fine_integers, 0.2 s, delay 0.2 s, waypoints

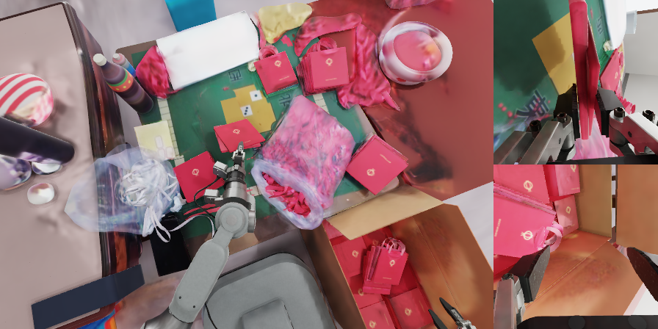R -89 -520 131, 73 -13 -67, 66 -12 74, 79. L 585 -143 105, 77 -37 -51, 46 -21 86, 13. Camera 365 -84 859, 19 -7 -98, -34 -94 0
-8900,-52021,13140,18545,15452,6879,7867,58511,-14327,10503,18377,11683,6536,1294

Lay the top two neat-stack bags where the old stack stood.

-8934,-52044,13190,18548,15459,6882,7955,59211,-15379,9325,18834,11785,6360,0
